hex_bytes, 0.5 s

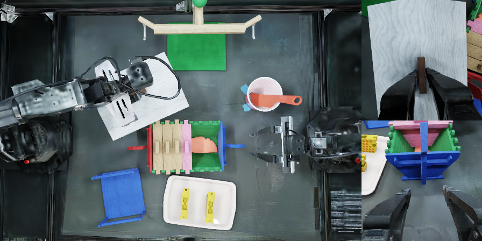R 189 805 -16, -90 43 -2, -2 0 100, 44. L -133 718 118, 38 91 17, 41 -1 -91, 10. Camera 900, -2 100 7, 100 2 0

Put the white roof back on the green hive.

8008008008008008004C3B02AAF6A474780E9ACFFF
